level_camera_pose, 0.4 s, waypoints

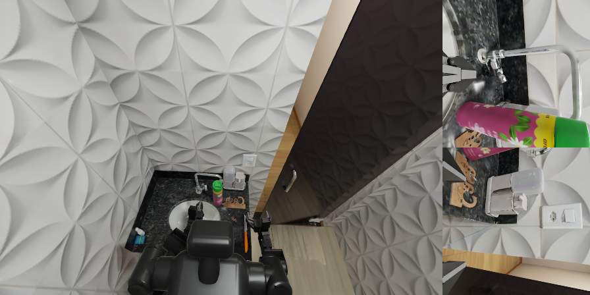R 208 1064 400, -7 26 96, 100 1 7, 107. L -141 1099 457, 18 34 92, 98 1 -20, 0. Camera 1187, 0 76 65, 100 1 0
R552766350493526596600501507107 L465775364518534592598501480000

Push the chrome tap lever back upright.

L470778376519534592598500480000
